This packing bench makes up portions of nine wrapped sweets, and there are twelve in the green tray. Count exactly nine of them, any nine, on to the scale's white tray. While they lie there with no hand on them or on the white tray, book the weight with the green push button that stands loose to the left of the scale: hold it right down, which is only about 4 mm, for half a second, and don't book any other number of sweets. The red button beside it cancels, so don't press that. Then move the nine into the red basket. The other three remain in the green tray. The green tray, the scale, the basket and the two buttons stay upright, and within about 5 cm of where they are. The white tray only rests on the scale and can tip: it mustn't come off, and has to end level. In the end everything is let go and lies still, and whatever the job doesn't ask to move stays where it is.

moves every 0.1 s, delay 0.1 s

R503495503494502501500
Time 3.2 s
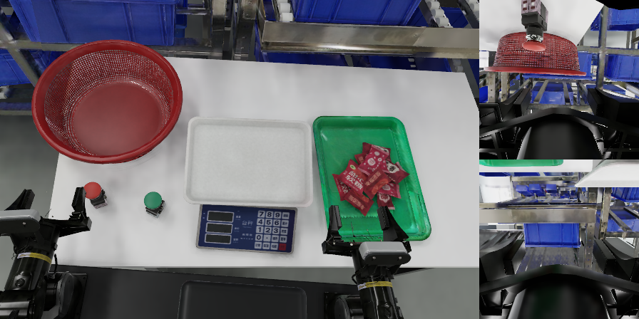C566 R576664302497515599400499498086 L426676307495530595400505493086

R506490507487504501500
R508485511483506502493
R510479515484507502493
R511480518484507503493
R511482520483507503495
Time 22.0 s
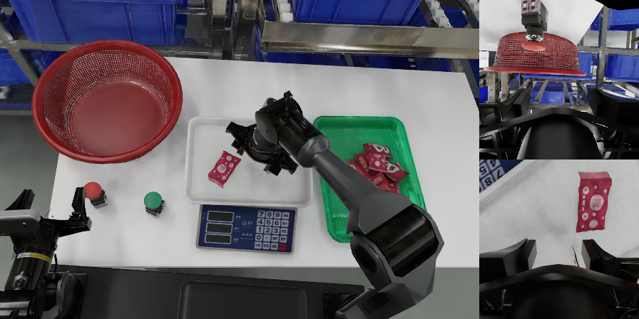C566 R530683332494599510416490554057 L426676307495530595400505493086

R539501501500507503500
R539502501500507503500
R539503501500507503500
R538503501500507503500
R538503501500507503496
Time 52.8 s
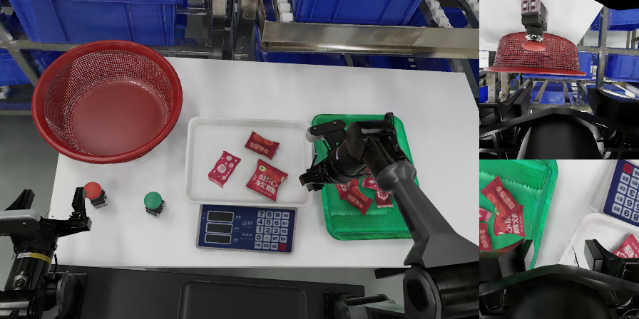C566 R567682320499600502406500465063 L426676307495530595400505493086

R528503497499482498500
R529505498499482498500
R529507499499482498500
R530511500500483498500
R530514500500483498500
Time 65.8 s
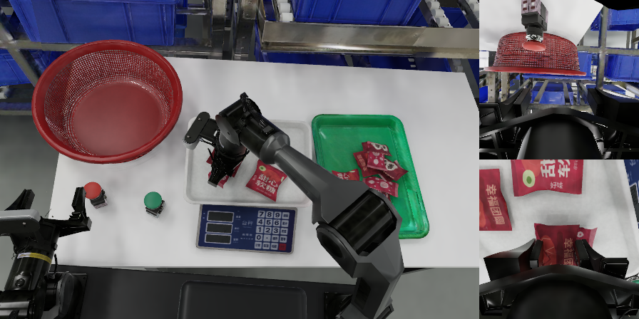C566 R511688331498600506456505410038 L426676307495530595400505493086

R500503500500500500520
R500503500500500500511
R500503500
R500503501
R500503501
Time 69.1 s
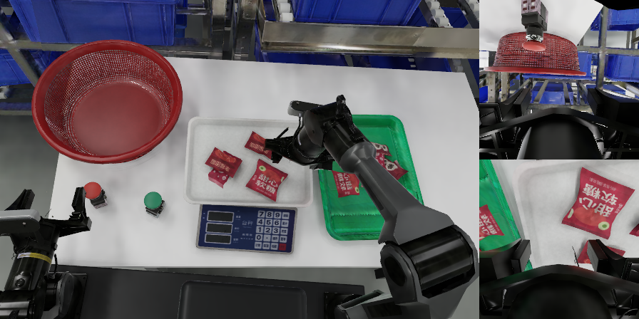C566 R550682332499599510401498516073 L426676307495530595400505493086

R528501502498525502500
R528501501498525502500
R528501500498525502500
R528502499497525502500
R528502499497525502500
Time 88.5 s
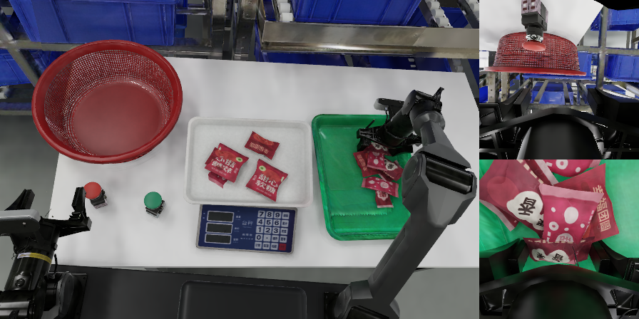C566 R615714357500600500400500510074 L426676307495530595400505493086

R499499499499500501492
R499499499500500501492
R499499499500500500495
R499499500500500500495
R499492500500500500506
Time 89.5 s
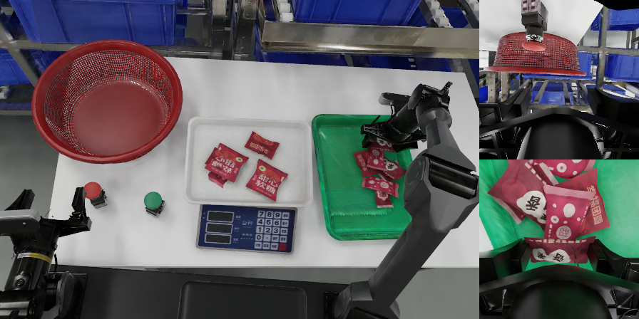C566 R615705357501600502400500510070 L426676307495530595400505493086

R499439498511500497500
R499440497512500497500
R499460498508500498500
R500481500505501499500
R500496502
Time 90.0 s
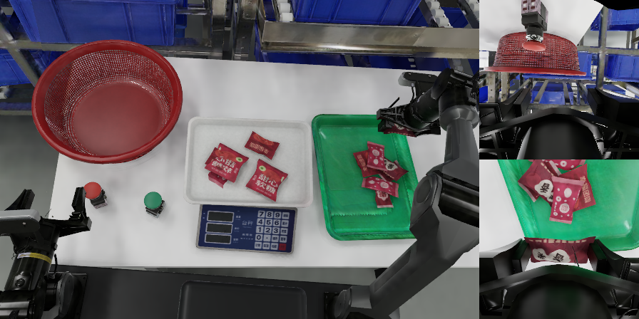C566 R615682357505599515401504510070 L426676307495530595400505493086

R500500503
R500499503
R501499503
R501499503
R501498504
R501498503
R501498502
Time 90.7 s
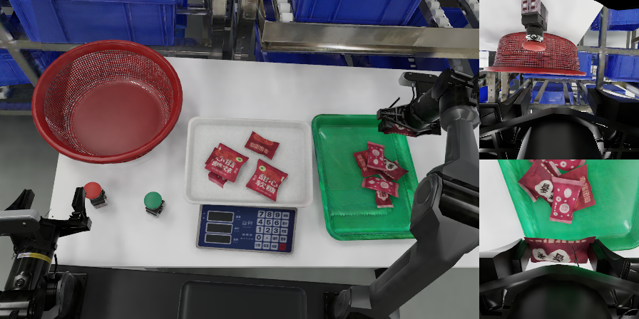C566 R615682357505599515401504510070 L426676307495530595400505493086

R500499502
hold
hold
hold
R487500495499494499500
R474500489499488499500
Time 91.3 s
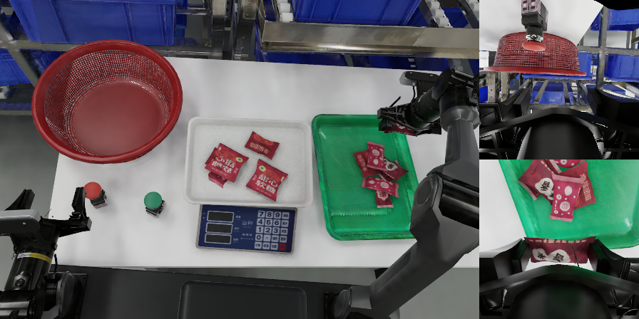C566 R615682357506599516401504510070 L426676307495530595400505493086

R465501485498484499500
R460501485498481499500
R459501485498481499500
R459502484498481499500
R459503484498481499500
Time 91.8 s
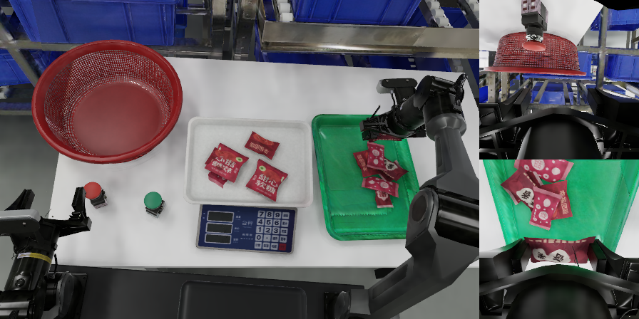C566 R602681351504599515401505490070 L426676307495530595400505493086

R459504484497482500500
R459504484497482500500
R459505483497482500500
R459506483496481500500
R459506483496481499500
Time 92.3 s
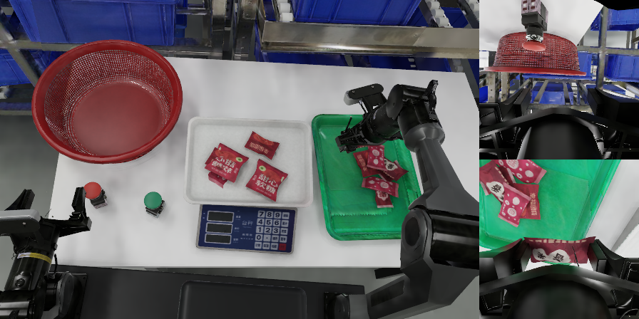C566 R584680344501599514407506464070 L426676307495530595400505493086

R459506482496481499500
R460507481496482499500
R460507481495482499500
R460508481495482499500
R460508480495482499500
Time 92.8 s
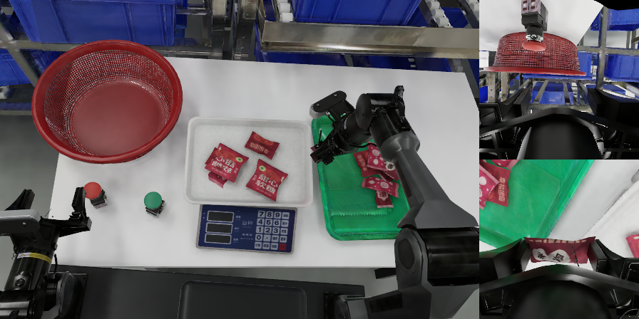C566 R569680339499599513417507445070 L426676307495530595400505493086

R461508479494482499500
R461509478494482499500
R461509477493482498500
R462509476493481498500
R462509476493482498500
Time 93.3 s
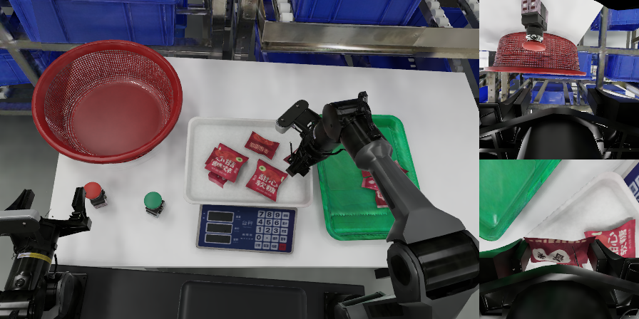C566 R553680333497599512432507427070 L426676307495530595400505493086

R463509477493482498500
R466509478493484497500
R475509482493487497500
R481514487492490497500
R487520489491492496500
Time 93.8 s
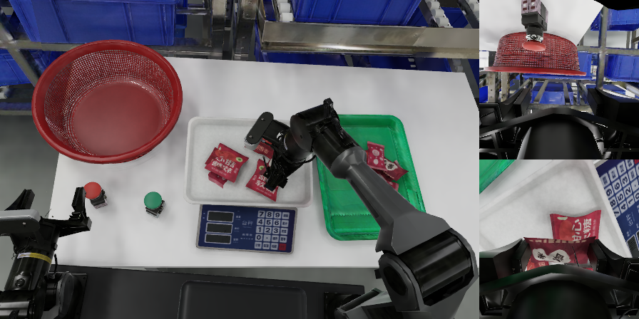C566 R539680327496599509449506414070 L426676307495530595400505493086

R489522490491493495500
R490521490491494495500
R492518491492495496500
R495514492493496496500
R498511493494497497500
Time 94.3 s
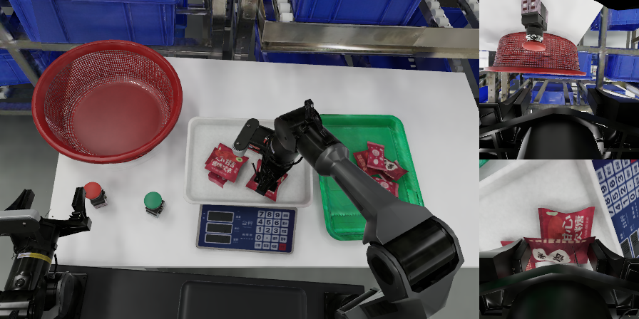C566 R534684326498600504454502411070 L426676307495530595400505493086

R499510494494498497500
R500509494494498497500
R500509494495498497500
R501509493494498497500
R501508494495498498500
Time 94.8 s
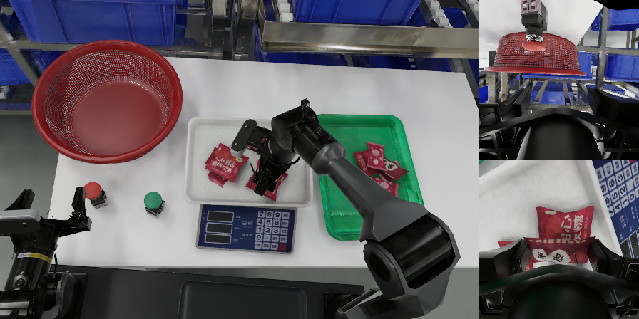C566 R534685325498600502455502411070 L426676307495530595400505493086

R501508496497499499500
R500508498
R500509499
R500510499
R500508499500500500517
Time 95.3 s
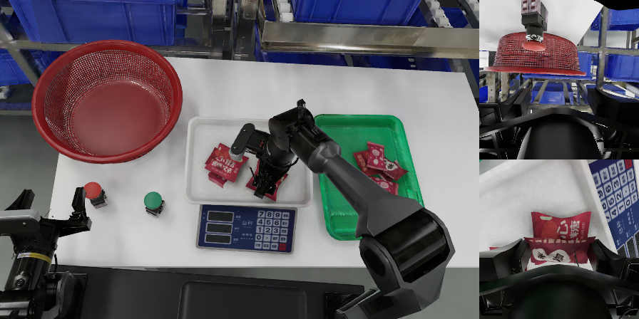C566 R535688324500600498456499410070 L426676307495530595400505493086

R499505500500500500517
R499504500500500500510
R500503500
R500502500
R500502500
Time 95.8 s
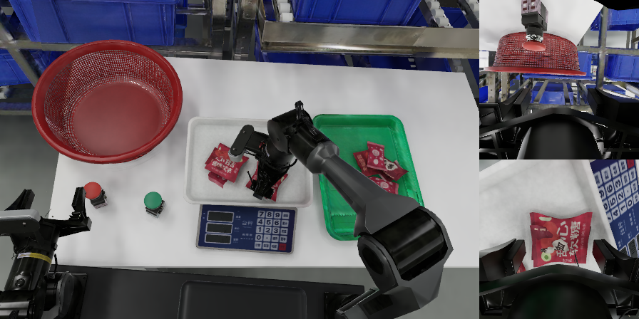C566 R534689324500600498456499410085 L426676307495530595400505493086

hold
hold
hold
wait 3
R509485503503505502500
R518469507506510503500
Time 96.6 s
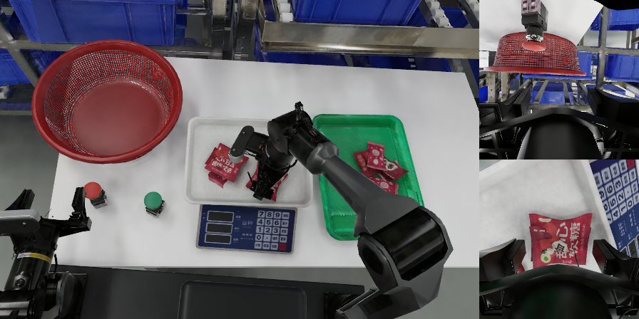C566 R535689324500600499456499410085 L426676307495530595400505493086

R530472513506516503496
R538481516504521502500
R543491517502523501494
R544496517501524501500
R544497517501524501494
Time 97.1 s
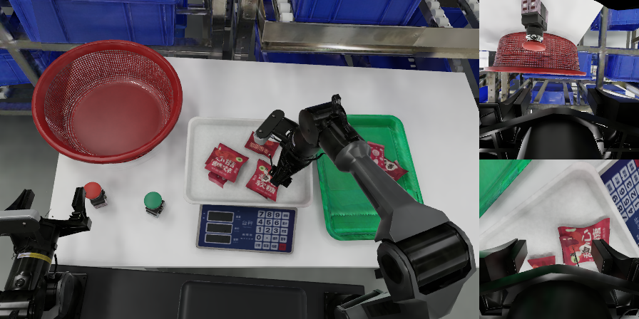C566 R546683329497600505437502423080 L426676307495530595400505493086

R544496518501523501500
R543496518501523500495
R543496519502523500500
R543497520502524500495
R544498521502524500500
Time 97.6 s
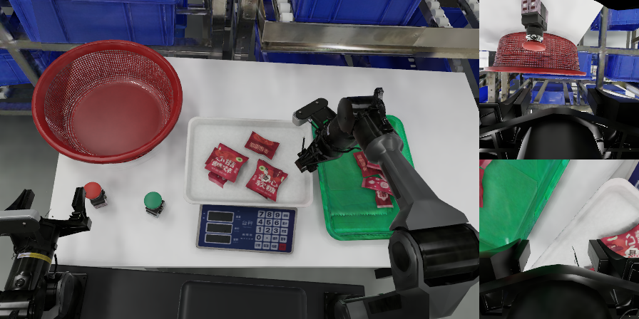C566 R564682335497600506415501447072 L426676307495530595400505493086

R544498521502524500494
R544497521502523500500
R545498521502523500495
R545499520501522500500
R545503519500521499500
